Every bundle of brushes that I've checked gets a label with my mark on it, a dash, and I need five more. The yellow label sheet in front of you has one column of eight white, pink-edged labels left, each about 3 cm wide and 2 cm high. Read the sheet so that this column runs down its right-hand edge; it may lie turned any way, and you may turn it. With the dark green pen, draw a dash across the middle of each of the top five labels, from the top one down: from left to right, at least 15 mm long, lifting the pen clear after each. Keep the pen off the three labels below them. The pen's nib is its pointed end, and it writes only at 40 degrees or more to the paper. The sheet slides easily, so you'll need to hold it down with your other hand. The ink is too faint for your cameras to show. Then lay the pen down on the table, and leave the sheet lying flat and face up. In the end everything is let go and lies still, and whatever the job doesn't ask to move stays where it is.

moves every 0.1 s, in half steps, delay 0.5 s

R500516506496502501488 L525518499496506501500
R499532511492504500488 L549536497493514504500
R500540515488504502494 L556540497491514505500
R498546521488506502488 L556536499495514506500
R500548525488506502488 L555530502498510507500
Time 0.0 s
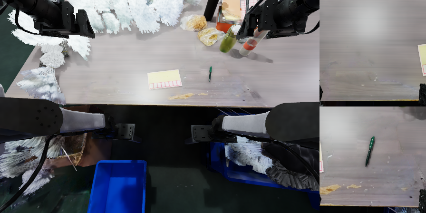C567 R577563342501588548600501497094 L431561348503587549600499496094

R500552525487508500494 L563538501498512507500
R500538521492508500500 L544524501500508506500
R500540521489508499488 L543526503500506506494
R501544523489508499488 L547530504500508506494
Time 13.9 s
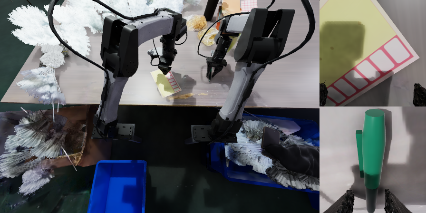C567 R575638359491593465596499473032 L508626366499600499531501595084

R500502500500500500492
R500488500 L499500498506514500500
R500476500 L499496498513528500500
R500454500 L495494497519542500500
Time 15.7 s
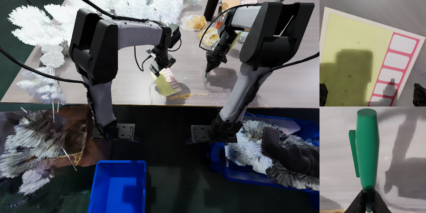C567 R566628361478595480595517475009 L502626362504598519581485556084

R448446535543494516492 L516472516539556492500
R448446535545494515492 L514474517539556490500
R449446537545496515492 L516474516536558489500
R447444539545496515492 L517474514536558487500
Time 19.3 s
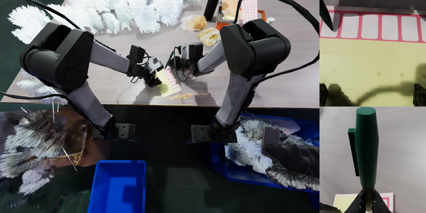C567 R511629380428544553566566536009 L496635358561574527541498409084

R493478511511504501492 L477566446476500512500
R495478510511504501492 L477566446476500512500
R495478510511504501492 L477566446476498512500
R495480510511502501492 L477566446476498512500
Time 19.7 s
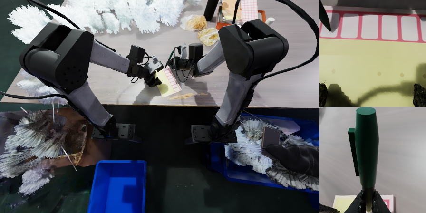C567 R510629380427542554566566537009 L496635358561574527541499409084

R497480511508502500492 L477566446476500512500
R501482510506502500492 L477566446476500512500
R501484510506502500492 L477566446476500512500
R501484510506502500492 L477566446476498512500
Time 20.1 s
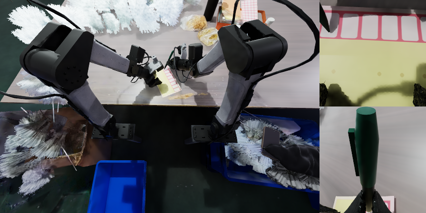C567 R510629380427541555565565538009 L496635358561574527541499409084

R500484508 L477566446476498512500
R500484506 L477566446476498512500
R499486504 L477566446476498512500
R499486504 L477566446476498512500
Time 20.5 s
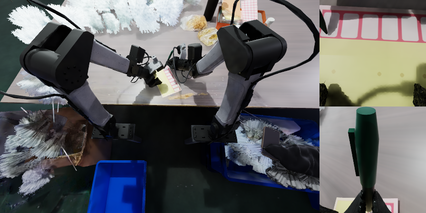C567 R509629380427541555566565538009 L496635358562574527541499409084

R499486504 L477566446476498512500
R499486504 L477566446476498512500
R499488504 L476566445476498512500
R499488504 L476566445476498512500
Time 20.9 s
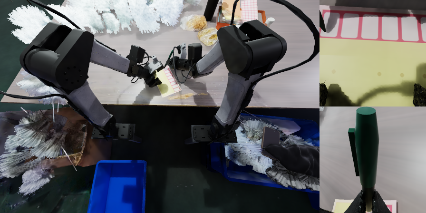C567 R510628381428541556566564538009 L496635358562574527541499409084

R499488504 L476566445476498512500
R499490504 L477566446476498512500
R499492503 L476566445476500512500
R499496503 L476566445476500512500
L476566445476498512500
L476566445476498512500
L476566445476498512500
L476566445476498512500
L476566445476498512500
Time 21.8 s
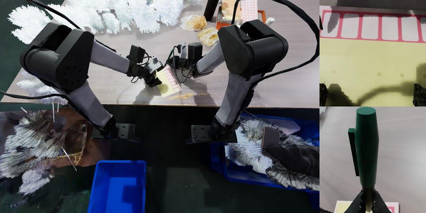C567 R510627381428540557566564539009 L496635358562574527541499409084

L476566445476498512500
L476566445476498512500
L476566445476498512500
L476566445476498512500
L476566445476498512500
L476566445476498512500
L476566445476498512500
L476566445476498512500
R501504497498500501492 L476566445476500512500
R501506497 L476566445476498512500
R501510496496498501492 L476566445476498512500
R503512495494498500492 L476566445476498512500
R502516493492498500492 L476566445476498512500
R501520491492498500492 L476566445476498512500
R501524489490498501492 L476566445476498512500
R503526489489498499492 L476566445476498512500
R503526489489498499492 L476566445476498512500
R501526489489498499492 L476566445476498512500
R500526487489498499492 L476566445476498512500
R501526489489498499492 L476566445476498512500
R503526489489498499492 L476566445474498512500
R503526489489498499492 L476566445474498512500
R503526491491498499492 L476566445474498512500
R502524493491500499492 L476566445476498512500
R503520495494500500492 L476566445474498512500
R504510499 L476566445476498512500
R504506499 L476566445476498512500
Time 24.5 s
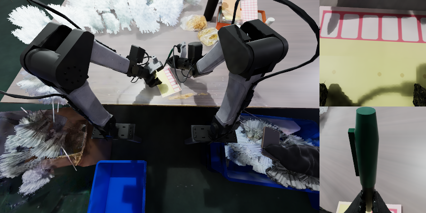C567 R509627381427540555565565540009 L496635358562574527541499409084

R502506499 L476566445474498512500
R502504499 L476566445474498512500
R502504499 L476566445476498512500
R500500500 L476566445474498512500
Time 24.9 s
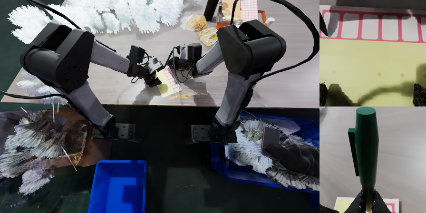C567 R509629380427541554565565539009 L496635358562574527541499409084

L476566445474498512500
L476566445474498512500
L476566445474498512500
L476566445474498512500
L476566445474498512500
L476566445474498512500
L476566445474498512500
L476566445474498512500
L476566445476498512500
L476566445474498512500
L476566445474498512500
L476566445476498512500
L476566445474498512500
L476566445474498512500
L476566445474498512500
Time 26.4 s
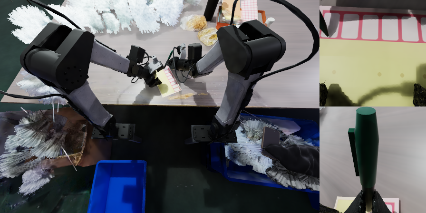C567 R510629380427541554565566538009 L496635358562574527541499409084

L476566445474498512500
L476566445474498512500
L476566445474498512500
L476566445474498512500
L476566445474498512500
L476566445474498512500
L476566445474498512500
L476566445476498512500
L476566445474498512500
L476566445474498512500
L476566445474498512500
L476566445474498512500
L476566445474498512500
L476566445474498512500
L476566445474498512500
L476566445474498512500
L476566445474498512500
L476566445474498512500
L476566445474498512500
L476566445474498512500
L476566445474498512500
L476566445474498512500
L476566445474498512500
L476566445474498512500
L476566445474498512500
L476566445474498512500
L476566445474498512500
L476566445474498512500
R509500503 L476566445474498512500
R516502505500502500492 L476566445474498512500
R524502509500504500492 L476566445474498512500
R529502512 L476566445474498512500
R531502511500506500492 L476566445474498512500
R529504512 L476566445474498512500
R526504511500506500492 L476566445474498512500
R524502509 L476566445474498512500
R521504508 L476566445474498512500
R519504507 L476566445474498512500
R514504504 L476566445474498512500
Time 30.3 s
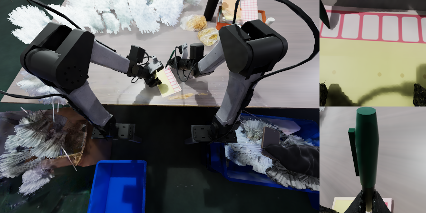C567 R513629381427541555565567536009 L496635358562574527541499409084

R509502503 L476566445474498512500
R507502502 L476566445474498512500
R504502501 L476566445474498512500
R504502501 L476566445474498512500
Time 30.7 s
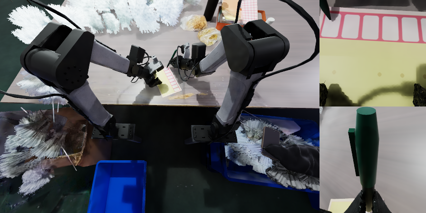C567 R515629382429541557566567535009 L496635358562574527541499409084

R504502501 L476566445474498512500
L474566445474498512500
L476566445474498512500
L476566445474498512500
L474566445474498512500
L476566445474498512500
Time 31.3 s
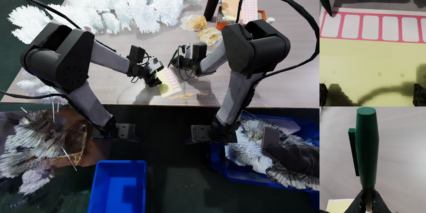C567 R516629383429541557566567534009 L496635358562574527541499409084

L476566445474498512500
L476566445474498512500
L476566445474498512500
L474566445474498512500
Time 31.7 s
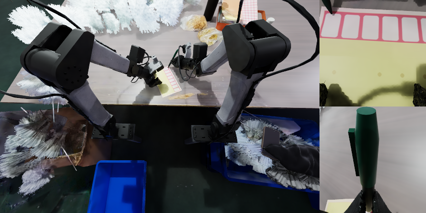C567 R517629383429541557567566534009 L496635358562574527541499409084

L476566445474498512500
L476566445474498512500
L476566445474498512500
L474566445474498512500
R497482503504500501492 L476566445474498512500
R497464505509500501492 L476566445474498512500
R498452507511500503492 L476566445474498512500
R496442508514500504492 L474566445474498512500
R489442493515498502492 L474566445474498512500
R483442480515498502492 L474566445474498512500
R480448469515496502492 L476566445474498512500
R477454467515496500492 L476566445474498512500
R478456476517496501492 L474566445474498512500
R484458488517500501492 L474566445474498512500
R491464497515500500492 L474566445474498512500
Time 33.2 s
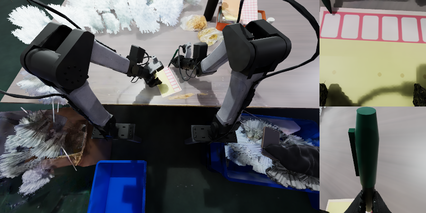C567 R517628382429541557566566535009 L496635358562574527541499409084

R492468500513502500492 L476566445474498512500
R494470500513502500492 L476566445474498512500
R494476500510502499492 L474566445474498512500
R496480501510502499492 L474566445474498512500
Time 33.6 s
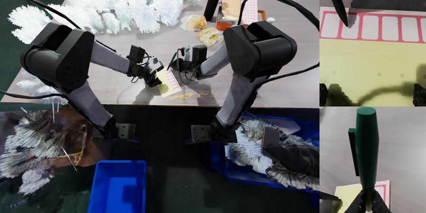C567 R514629376427542554565566537009 L496635358562574527541499409084

R496484501508502498492 L476566445474498512500
R496484501508502500492 L476566445474498512500
R494484502508502500492 L474566445474498512500
R496484501508502500492 L474566445474498512500
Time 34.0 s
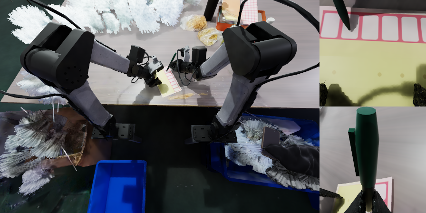C567 R514629375427542554565566537009 L496635358562574527541499409084

R496482501508502500492 L474566445474498512500
R494482502508502500492 L476566445474498512500
R494482502508502500492 L476566445474498512500
R496484501508502500492 L474566445474498512500
R496484501506502500492 L476566445474498512500
R497484503 L476566445474498512500
R497484503 L474566445474498512500
R499486503 L474566445474498512500
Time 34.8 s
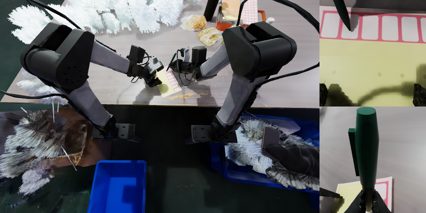C567 R513629375427541555565566537009 L496635358562574527541499409084

R501488504 L476566445474498512500
R504492505 L476566445474498512500
R505496503 L474566445474498512500
R505498503 L474566445474498512500
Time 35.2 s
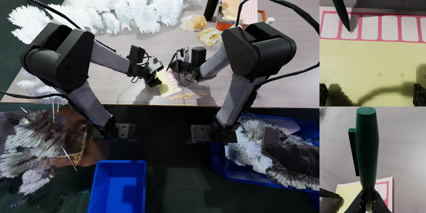C567 R513629375427541555566565538009 L496635358562574527541499409084

R505500503 L476566445474498512500
R505500503 L474566445474498512500
L476566445474498512500
L474566445474498512500
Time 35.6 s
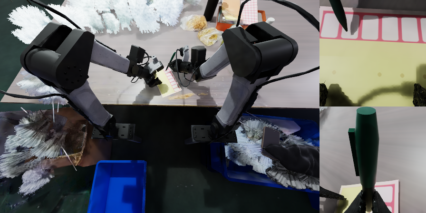C567 R512627375427540556565565539009 L496635358562574527541499409084

R500504500 L474566445474498512500
R500506500497500499492 L474566445474498512500
R501510497 L476566443474498512500
R501512497 L476566445474498512500
R501516497496500499492 L476566445474498512500
R501518497 L474566445474498512500
R501518497 L474566443474498512500
R501518497 L474566445474498512500
R501518497 L474566445474498512500
R501518497 L476566443474498512500
R501518497 L474566445474498512500
R501516497 L474566445474498512500
R501516497 L474566445474498512500
R501510497 L474566445474498512500
R500506500 L476566443474498512500
L476566443474498512500
L474566445474498512500
L474566445474498512500
L474566445474498512500
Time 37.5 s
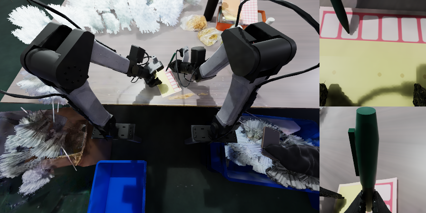C567 R513629375427541555566565538009 L496635358562574527541499409084

L476566445474498512500
L474566445474498512500
L474566443474498512500
L474566443474498512500
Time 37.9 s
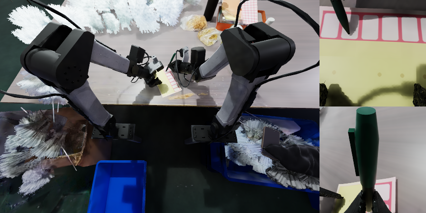C567 R513629375427541555566565538009 L496635358562574527541499409084

L474566445474498512500
L476566445474498512500
L476566445474498512500
L474566443474498512500
L474566443474498512500
L474566443474498512500
L474566443474498512500
L476566443474498512500
R499502498 L474566443474498512500
R501502497497500499492 L474566445474498512500
R501504497 L474566445474498512500
L474566443474498512500
L474566443474498512500
L474566443474498512500
R501504497 L476566445474498512500
L474566443474498512500
L474566443474498512500
L474566443474498512500
L474566443474498512500
L474566443474498512500
L474566443474498512500
L474566443474498512500
L474566443474498512500
L474566445474498512500
L474566443474498512500
L474566443474498512500
L474566443474498512500
L474566443474498512500
L474566443474498512500
L474566445474498512500
L474566443474498512500
L474566443474498512500
L476566443474498512500
L474566443474498512500
L474566443474498512500
L474566443474498512500
L474566443474498512500
L474566443474498512500
L474566443474498512500
L474566443474498512500
L474566443474498512500
R507500502500502500492 L474566443474498512500
R514500506 L474566443474498512500
R519500507498504501492 L474566443474498512500
R524500509498506501492 L474566443474498512500
R522500510500508500492 L474566443474498512500
R525500513500508500492 L474566443474498512500
R528500514502510499492 L474566443474498512500
R524498516502508499492 L474566445474498512500
R526498515502510499492 L474566443474498512500
